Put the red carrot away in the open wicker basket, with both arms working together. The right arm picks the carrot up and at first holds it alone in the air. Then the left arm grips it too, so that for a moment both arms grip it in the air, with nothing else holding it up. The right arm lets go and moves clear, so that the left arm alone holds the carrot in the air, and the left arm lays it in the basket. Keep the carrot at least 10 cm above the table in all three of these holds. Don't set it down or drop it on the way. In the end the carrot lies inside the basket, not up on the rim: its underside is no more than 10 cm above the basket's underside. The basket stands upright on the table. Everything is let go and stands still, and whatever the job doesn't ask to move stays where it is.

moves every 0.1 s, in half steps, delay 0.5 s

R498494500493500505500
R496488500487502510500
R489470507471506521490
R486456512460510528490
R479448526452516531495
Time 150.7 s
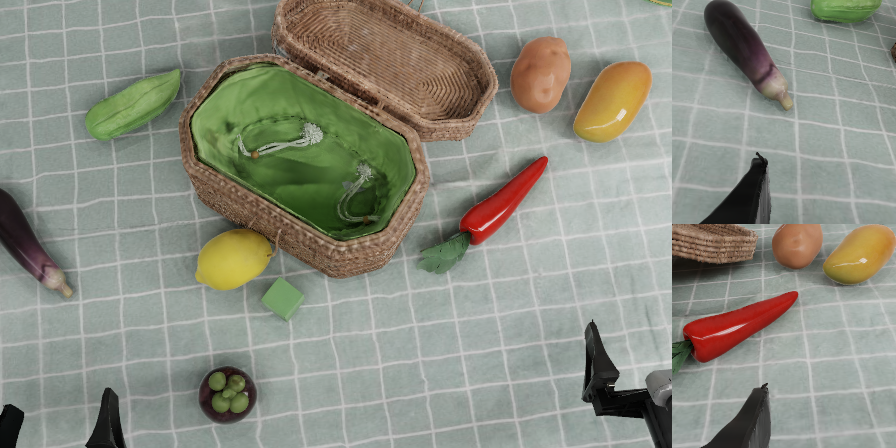C575 R575705281489540591599506510100 L431707262497542591597479513100

R474450535446522534500
R466460548442528529500
R463466558443534525500
R459480570446542516500
R455490577446546510500
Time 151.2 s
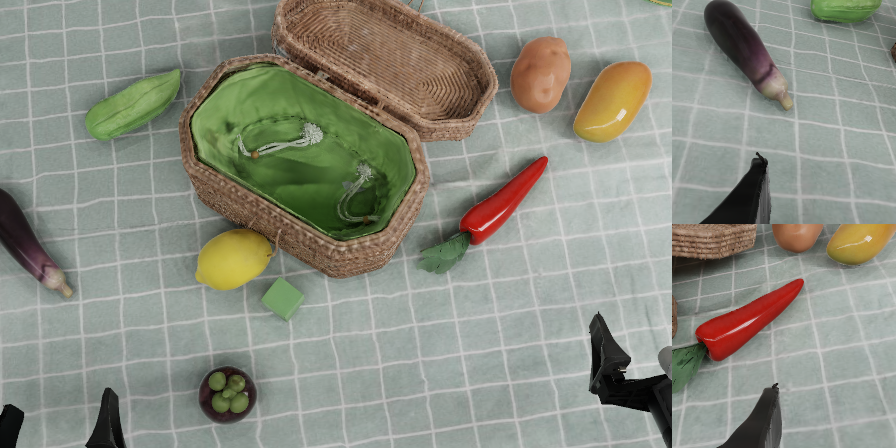C575 R573700282487553584598518504091 L431707262497542591597479513100

R444508582451550504500
R438520583454552499500
R439532575463550492500
R442542568469546488500
R451540553477540487500
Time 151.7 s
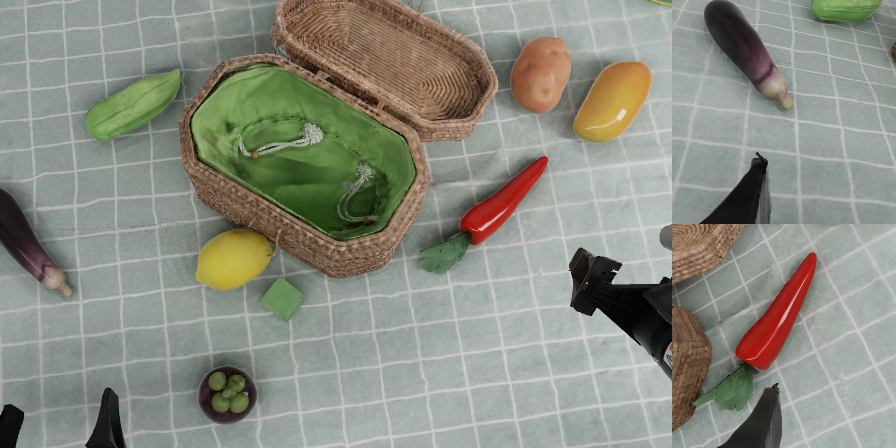C575 R565692293489580559591533473091 L431707262497542591597479513100

R459538541483534488500
R473530527489524489500
R484522518493518489500
R495510509495510491500
R501502506499506494500
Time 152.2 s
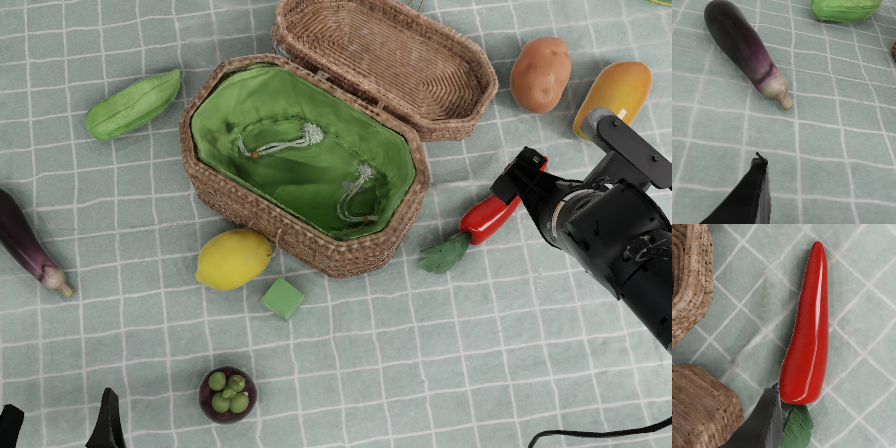C575 R552698310507594534575518436091 L431707262497542591597479513100

R504500502
R504500502
R504500500
R504500500
hold
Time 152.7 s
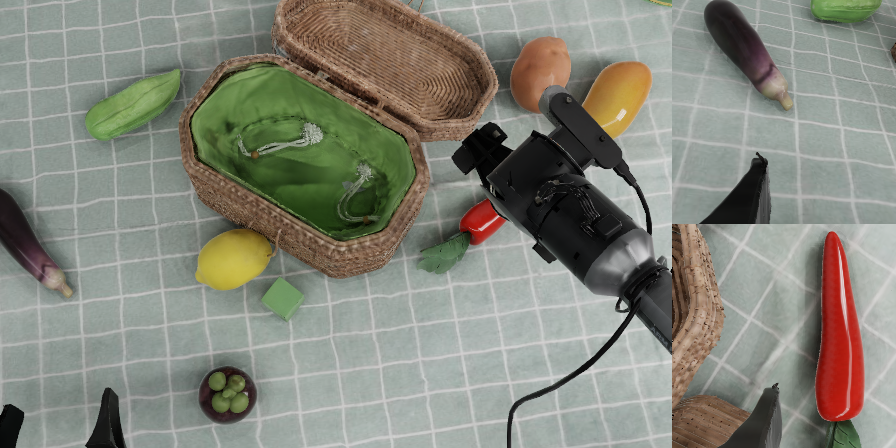C575 R546704315515595527566510426091 L431707262497542591597479513100

hold
hold
hold
hold
R497514508502500504471
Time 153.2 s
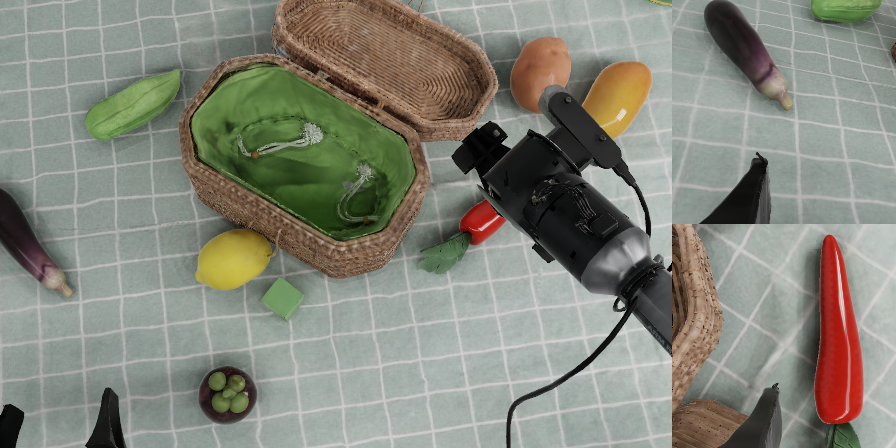C575 R546704315517595527566509425091 L431707262497542591597479513100

R496528514503500506471
R491562521507500509484
R491592525509500511500
R496602520507500509500
R498596514505500509500
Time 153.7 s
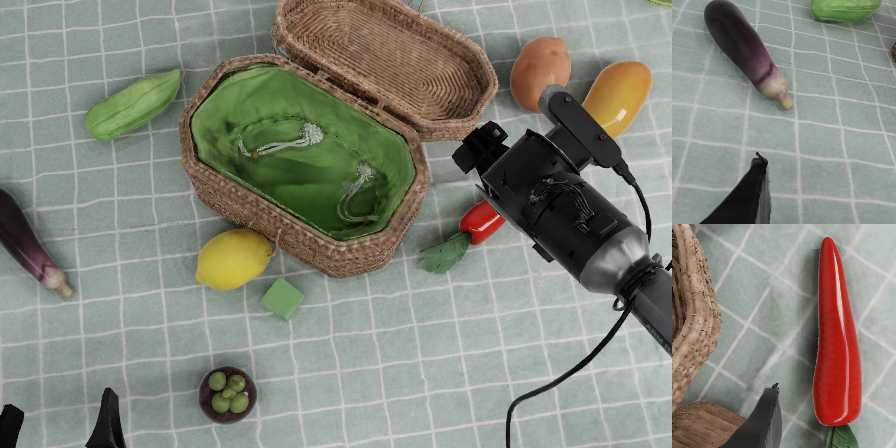C575 R546704315518595526566509425085 L431707262497542591597479513100

R499578506503500506500
R500566502
R502548500
R502534498
R502520496
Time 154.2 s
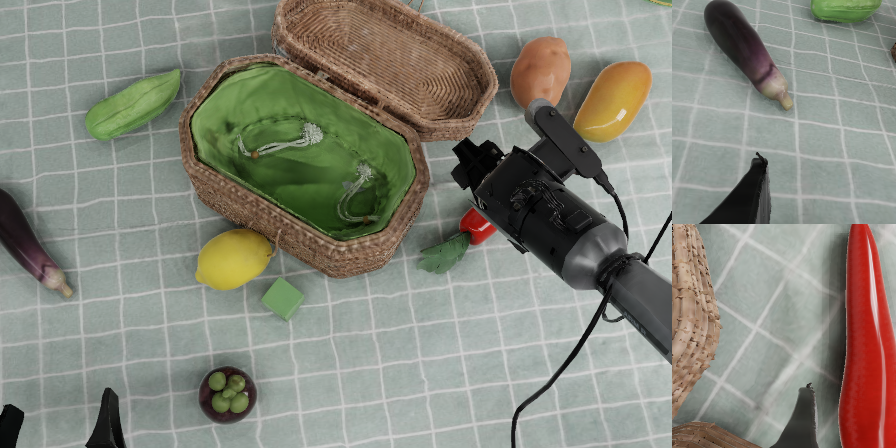C575 R545718318513595530566514426063 L431707262497542591597479513100

R504512497
R504508497
R504508497
R504508497500500502460
R504508497500500502460
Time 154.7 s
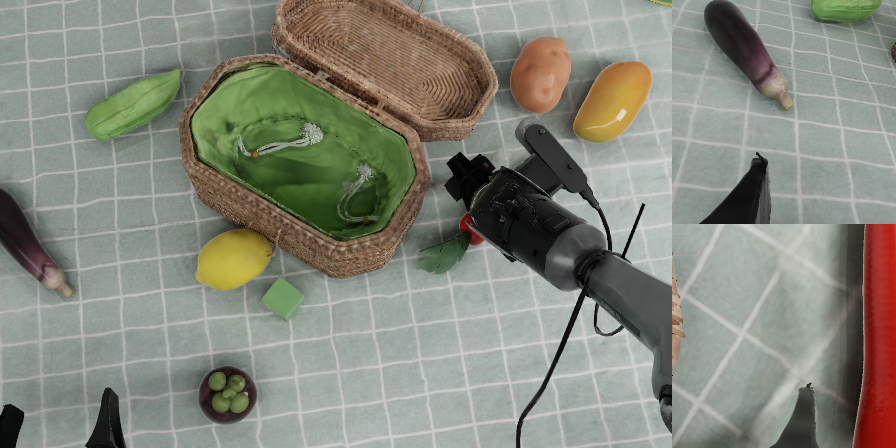C575 R544728319512594531565516426063 L431707262497542591597479513100

R504506497500500502460
R504504498500500500465
R504502498500500500466
R502502498500500500466
R502502498498500500466
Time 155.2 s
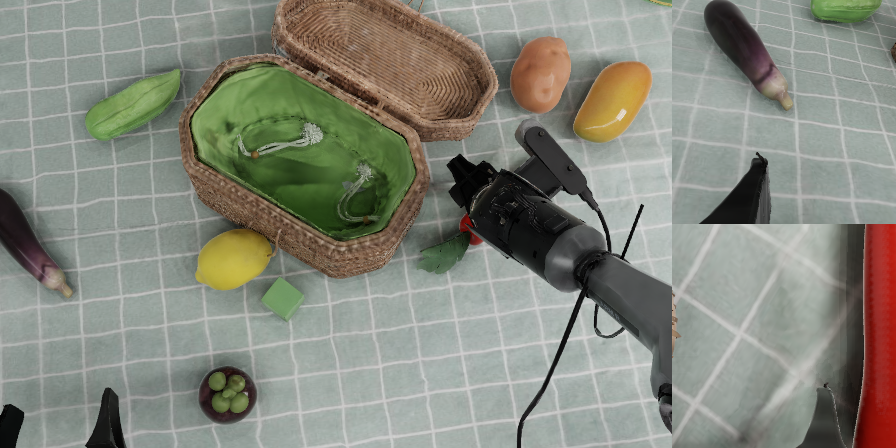C575 R544729319511594531565517426042 L431707262497542591597479513100

hold
hold
hold
hold
R502482500 L504490500498500496500
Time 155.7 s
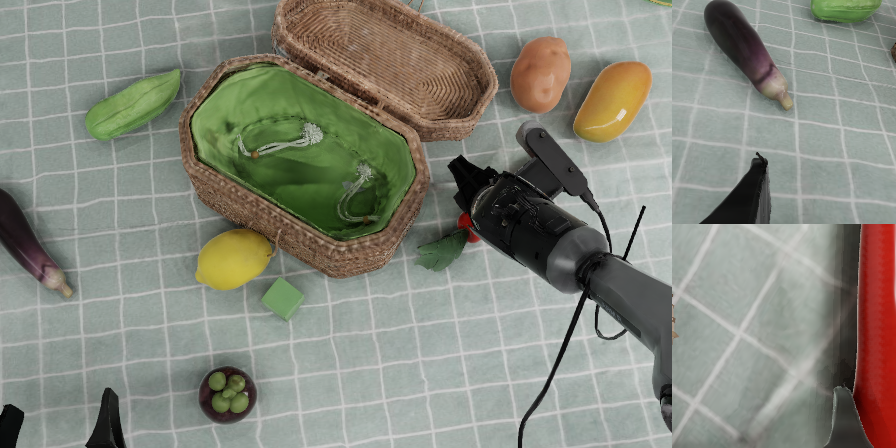C575 R544729319511594532565517426034 L431707262497542591597479513100

R502460504500500498490 L508480503499500492500
R502412504500488500490 L517456508496502481500
R495364505502478502490 L525440513493504473500
R482352500502456504490 L536420522488504462471
R475364489497442506490 L545410530483502456471
R468394480495430505490 L550408540479502453484
R462414477495426507490 L555412547479500453500
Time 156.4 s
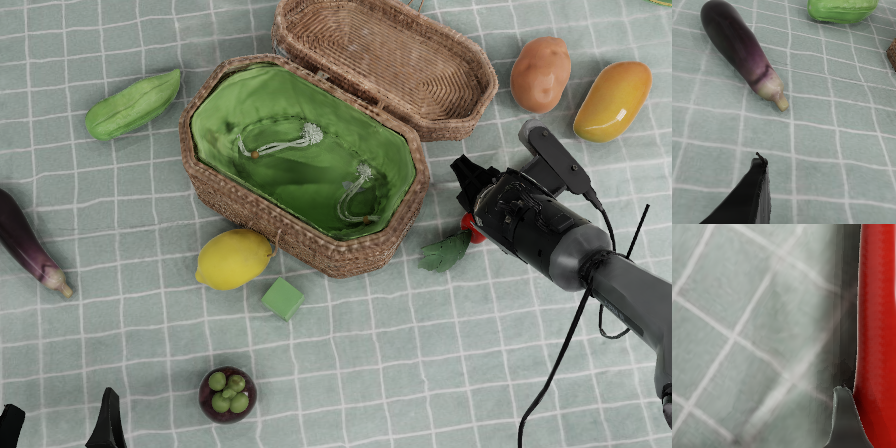C575 R546727318511595530566515426034 L432705262499543590597477512100

R454430478499426510490 L564420552477500453500
R450436480503426510490 L568426554475500455500
R448440480507426513490 L574434559473498458500
R446442479509424513490 L575442561472496462500
R444444481510424515490 L581452562472496466500
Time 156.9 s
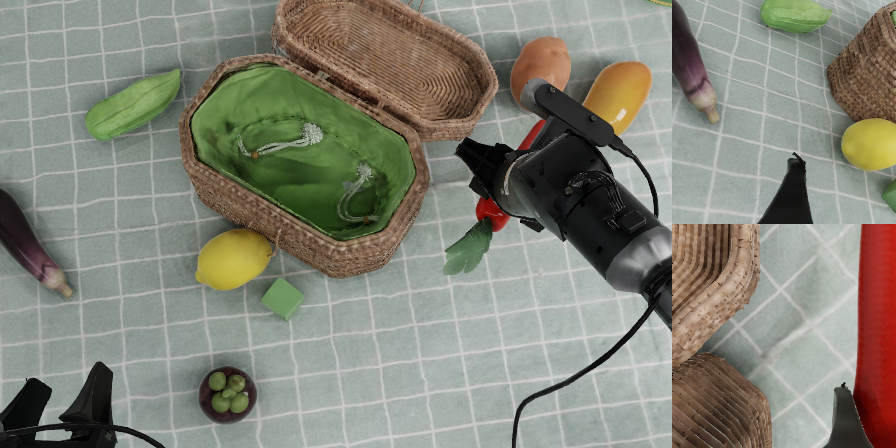C575 R543706317500596527586514451034 L439688268512550586588455513071

R442446481512426516490 L583458562472496466500
R442446481516426518490 L589466561471496470500
R440446481518428520490 L594472559471496472500
R440444483521428523490 L599482552471494472500
R440442483523428523490 L597490548471494474500
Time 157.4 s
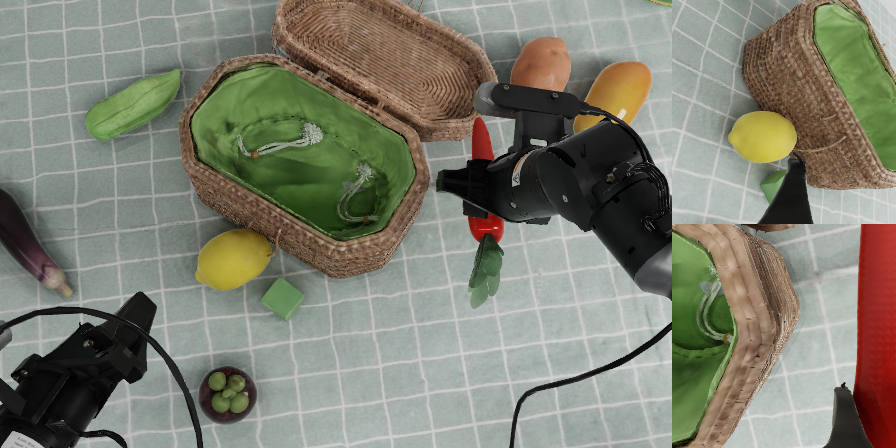C575 R535698312482596519598519499034 L454673279529558576571433523071

R440442483525430523490 L592500541472494479500
R440444483527432523490 L585500534476494481500
R446448483527438523490 L576502525480496483500
R449452486525444523490 L568506520481496488500
R457458489522456521490 L557506515483496490500
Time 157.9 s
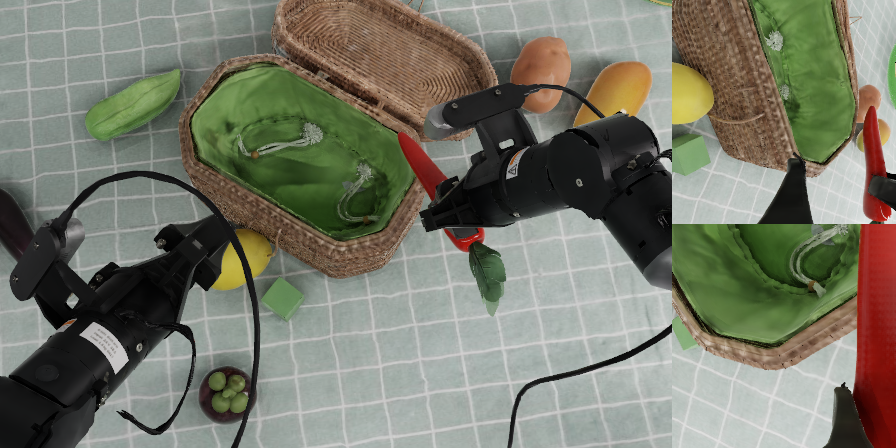C575 R525693307463592510584528547034 L473667292539565565557427539071

R461460491520462518490 L547506512487496492500
R468466494516474514490 L533506508491498495500
R474470497513480512490 L523506507493498495500
R482474498507488509490 L516504504
R486478498505492507490 L510502501
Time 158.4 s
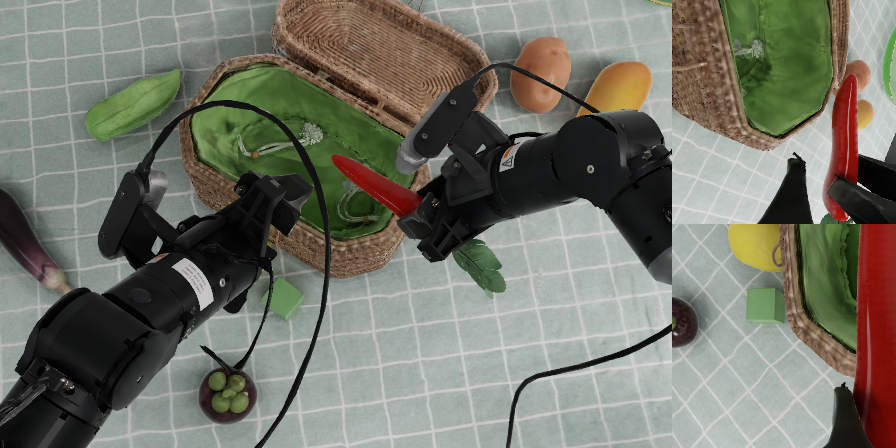C575 R516686304447585503551529581034 L489667298544570556547428551071

R488478499503496504490 L508500499
R488480499503498504490 L506502499
R488480499503498504490 L506502499
R490484499 L506502499
R492488497 L504502498
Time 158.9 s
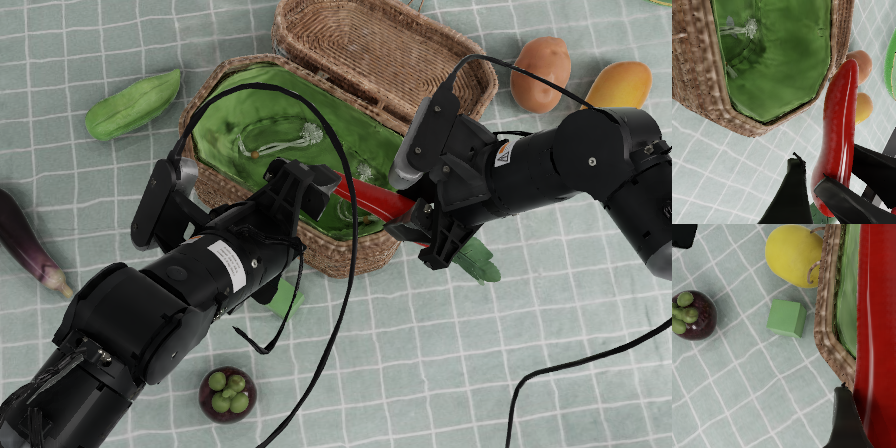C575 R513684303441581501537526589034 L494668300546571554544430555071

R496492498 L502500500
R496496498
hold
hold
hold
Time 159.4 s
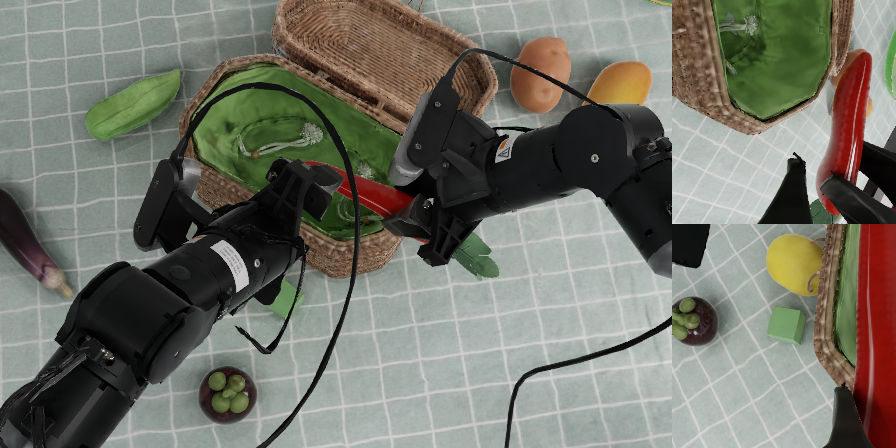C575 R512682303440580502536525590034 L494668300546571553544430556071

hold
L505512511500500498500
L510524521498500496500
L520544537499500494500
L525558547499500492500
L527558545499500494500
L523550541
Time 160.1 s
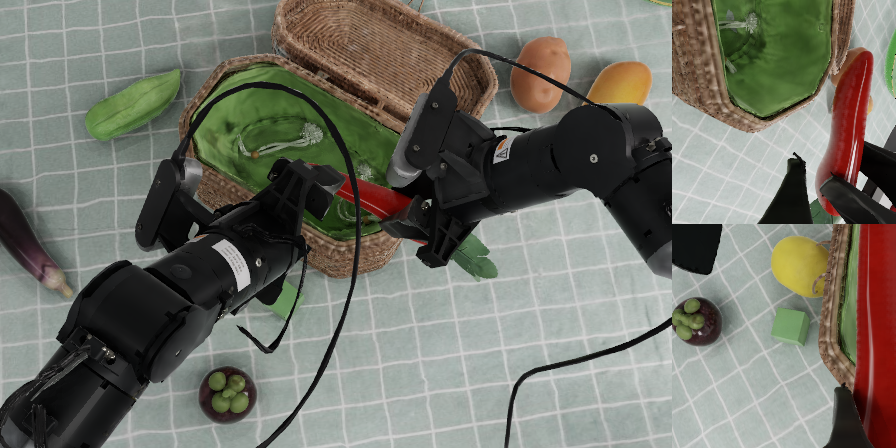C575 R512682303440580501536526590034 L495668300546571553544430556071

L517534528
L510522521
L502510514504500500460
L499504508504500500460
L499500506504500500460
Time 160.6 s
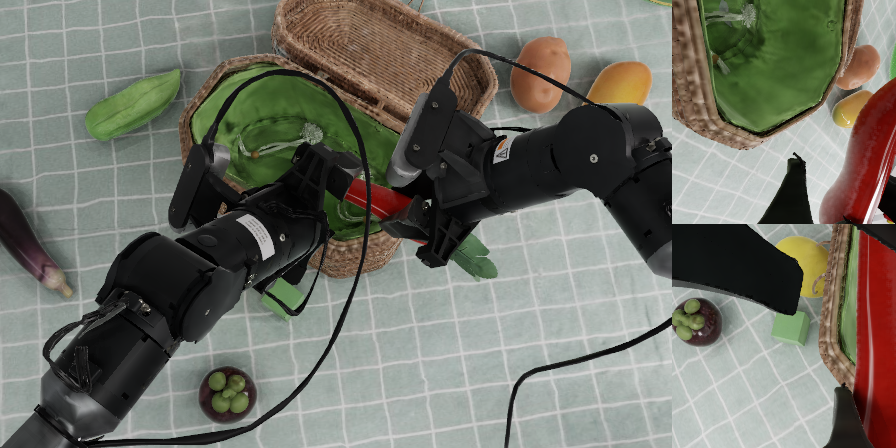C575 R512682303440580501536526590034 L500677306549571551541430558071

L497500506504500500464
L497500506502500500477
L497500506502500500481
L498500504502500500481
L498500504502500500481
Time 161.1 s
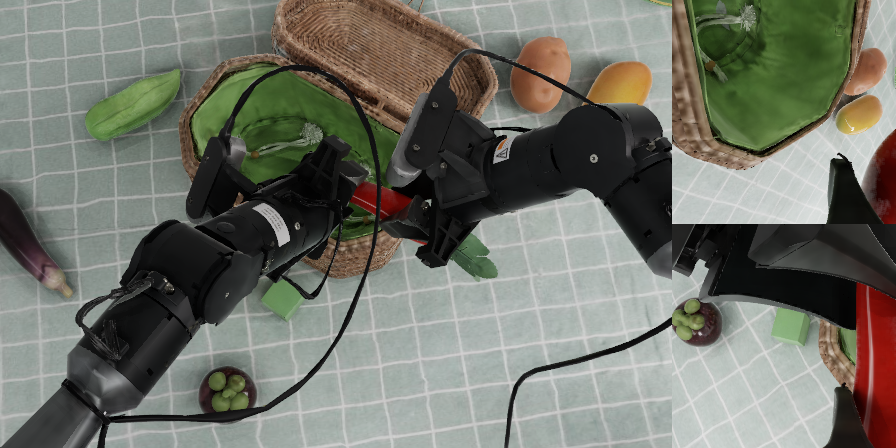C575 R512682303440580501536526590034 L502681309550571550540430559030

hold
hold
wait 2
R502500498500500500540
R502500496500500500540
R508492497500500502539
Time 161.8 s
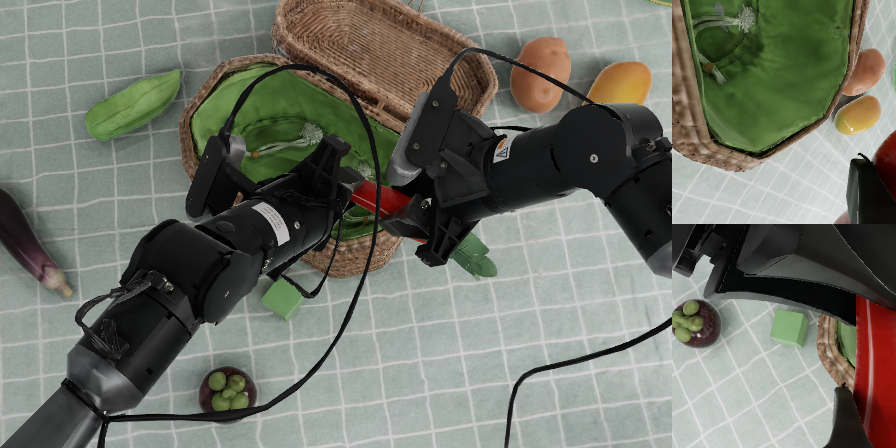C575 R512682303440580502536525590034 L502681309550570551541430558020

R514486498502500502520 L500502496
R533472496505502507505 L500502496
R551460496509506509500 L500502496
R579452479511516511500 L500504496
R599450463511522511500 L500502496
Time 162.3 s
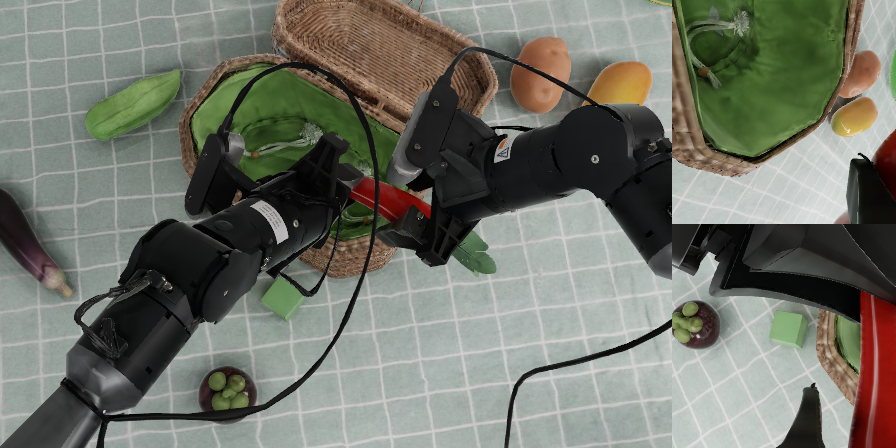C575 R512681303439580502536525590067 L502681310550570552540429557020

R609462445509532511500 L493504505496500502490
R609476430507538511500 L488504513494498503490
R589498430503538508500 L472504533489496507490
R572512436501536506500 L460500550487494510490
R548518453497528506500 L438502563478492514490
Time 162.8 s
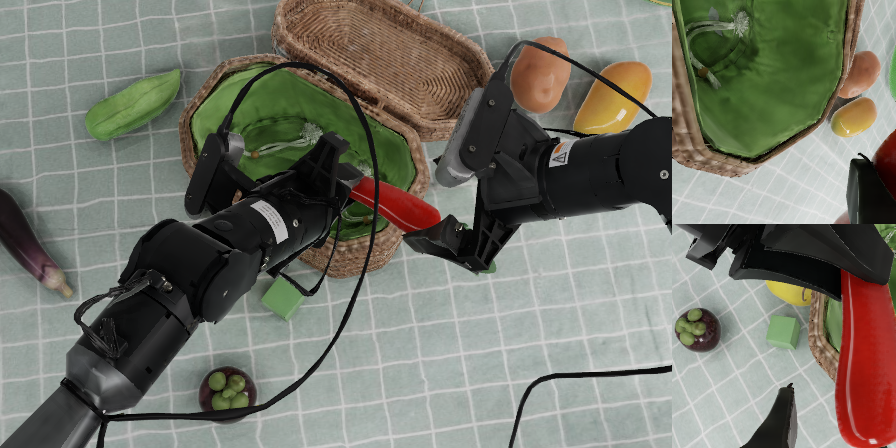C575 R521672301435575511540522589079 L502681310550570552540429557020

R532520468496522503500 L421506569474490515490
R516516484496512502500 L414508562472492515490
R509514495496508502500 L417508551472494513490
R506512501496504502500 L429506534477496509490
R504510500 L443504523481498506490
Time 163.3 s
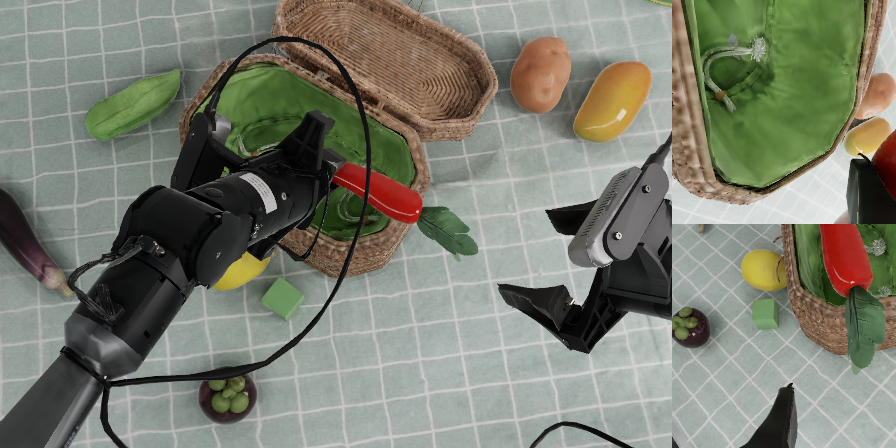C575 R540667288435569531559519579079 L497683316544576548542435564020

R504510500 L460500513488500503490
R502510500 L475498509492500501490
R502508500 L489494505
R502504500 L498492502
L502492500
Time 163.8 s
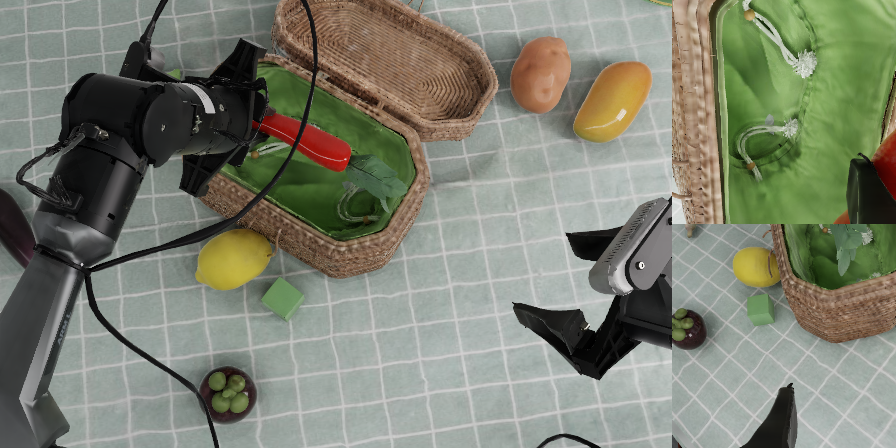C575 R542668285436569535563521575079 L479686328533587535542453578020

L502492500
L502492500
L502492500
L502492500
L502494500
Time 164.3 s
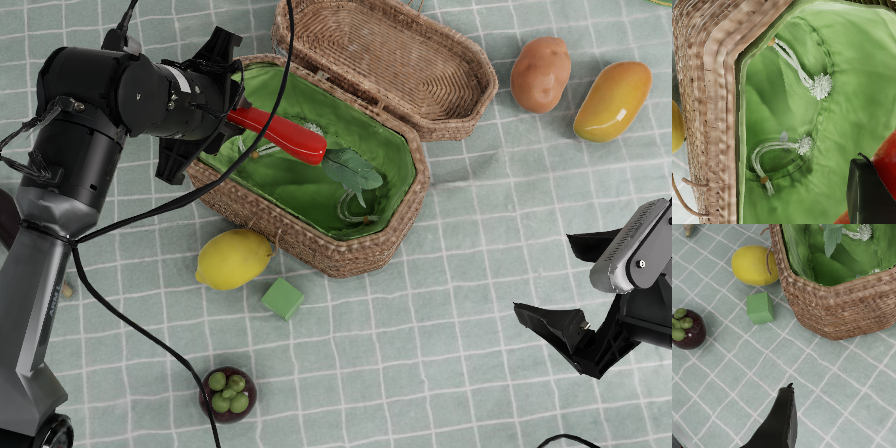C575 R543669285436569535564522574079 L475687329532590531542458580020

hold
hold
hold
hold
L503516506496500503490
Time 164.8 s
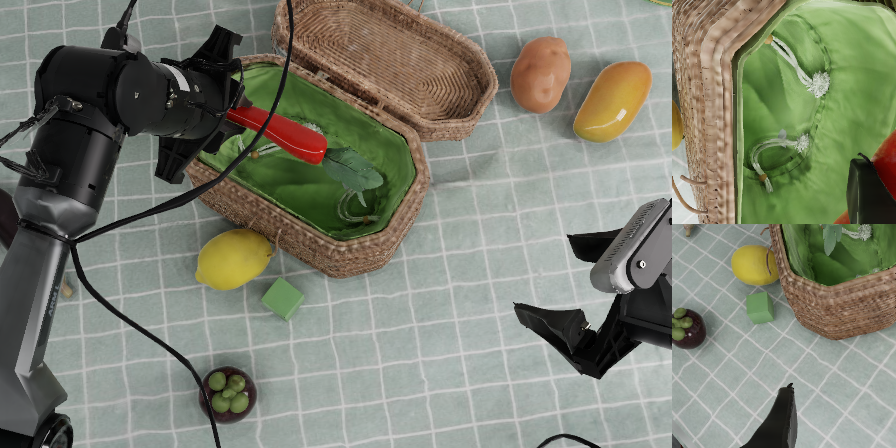C575 R543669285436569535564522574079 L475686330532589531542457580020

L507534513491500507490
L510572517484498514490
L510600517480496520490
L509610511477496523490
L505606507479496522490
L502590502483496520490
L500576498486498518490
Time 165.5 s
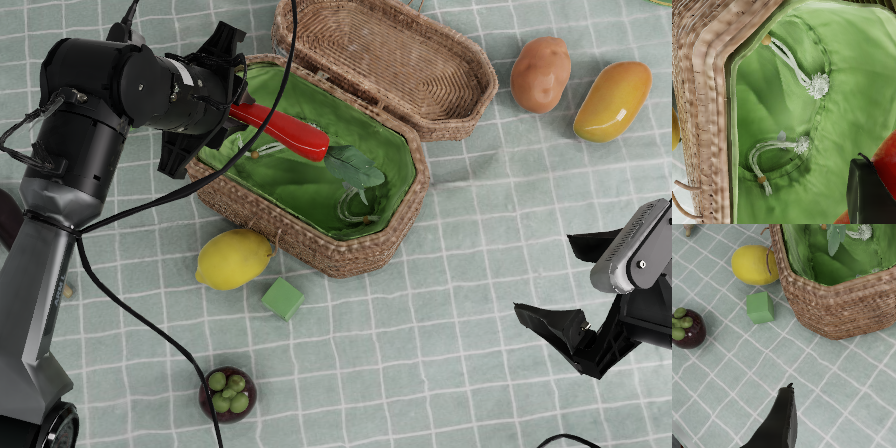C575 R543669285436569535564522574079 L476688331532590529543460581020

L498560498490498515490
L498548496490498513490
L497534496495498509490
L498524496495498507490
L498514498497498506490
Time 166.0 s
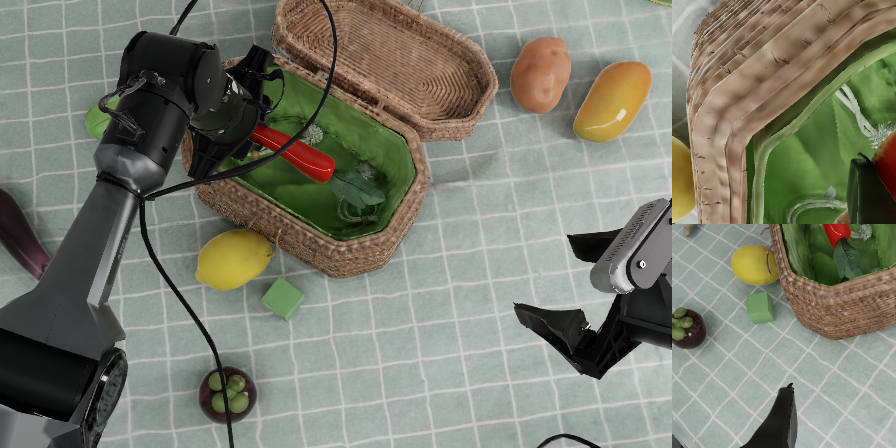C575 R543669285436569535564522574079 L477709333519597515546477586020

L498510496
L500506496
L500502496
hold
hold
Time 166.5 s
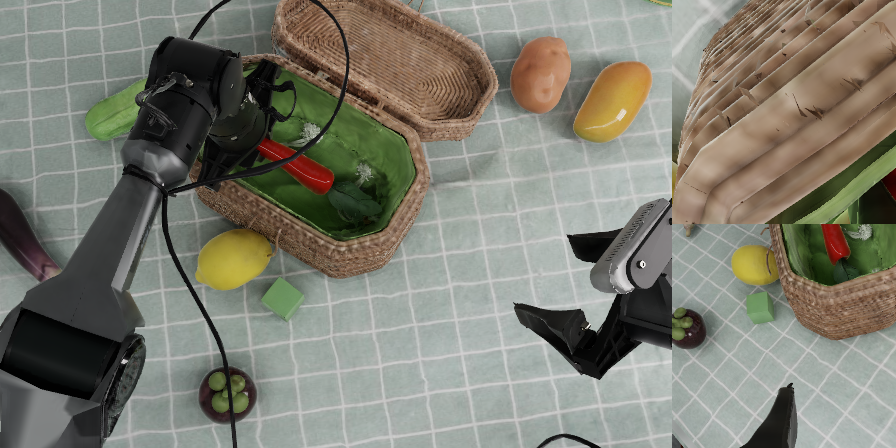C575 R543669285436569535564522574079 L477717333514598511547484587020

hold
hold
hold
hold
L500502500500500500518
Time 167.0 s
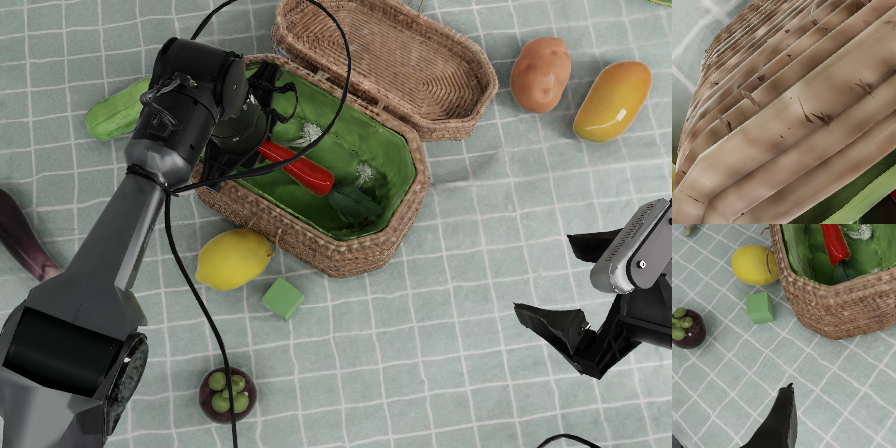C575 R543669285436569535564522574079 L477718333513599510547485587020

L500500500500500500518
L500490500502500500514
L500482502506500499500
L500452502513500495500
L500424502519500492500
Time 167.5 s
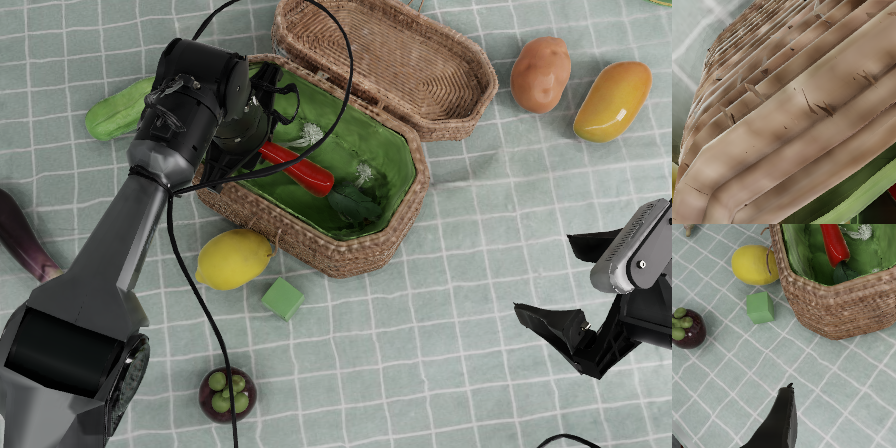C575 R543669285436569535564522574079 L477718333512599511547485587021

L498390498527500489500
L498372496532500488500
L496380485529500489540
L492394479525502491540
L492426479517502492529
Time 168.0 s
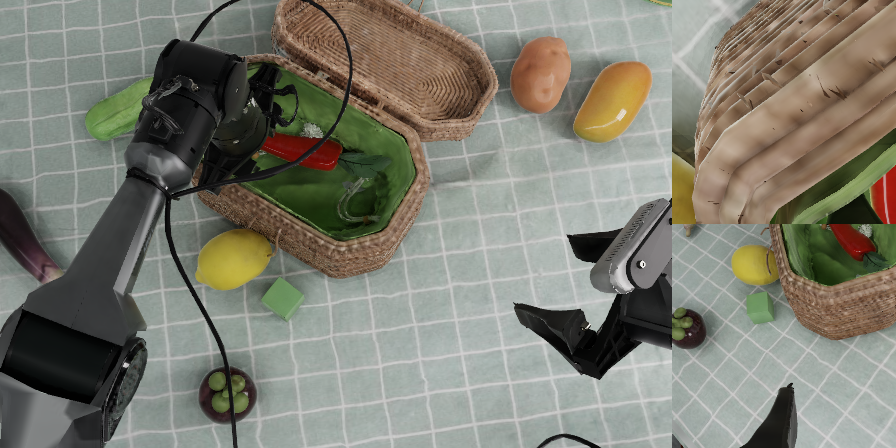C575 R543669285436569535564522574079 L476715332512599512547484587036

L494450483513502495509
L497472494508500497500
L500484500506500497500
L502488504
L502488504
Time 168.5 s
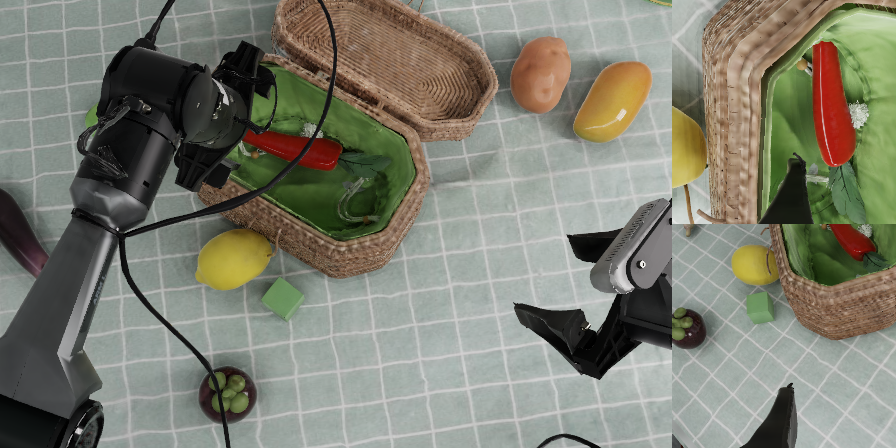C575 R543669285436569535564522574079 L475693329517594528545467583074

L502488504
L502488504
L502490504
L500494502
hold
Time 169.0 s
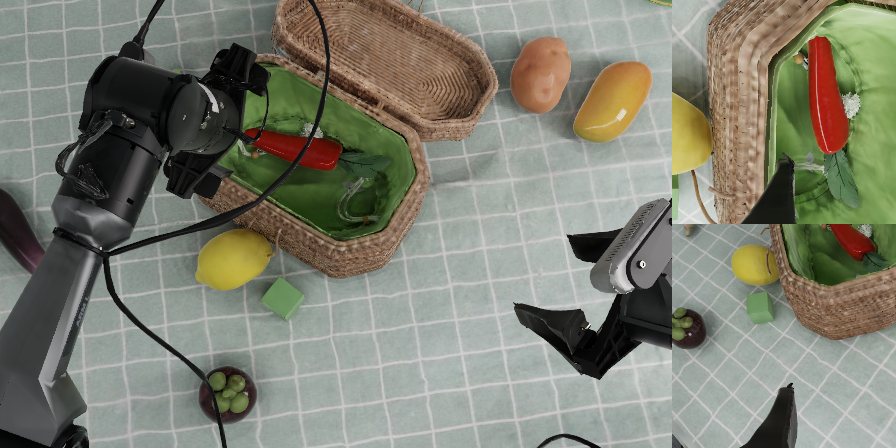C575 R543669285436569535564522574079 L474690327518594530544465582079

hold
hold
hold
hold
hold
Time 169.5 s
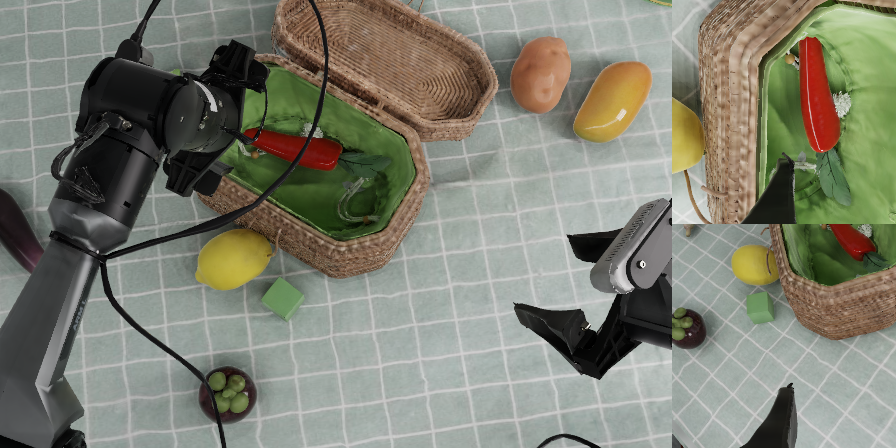C575 R543669285436569535564522574079 L475688327519593532544463582079

hold
hold
hold
hold
hold
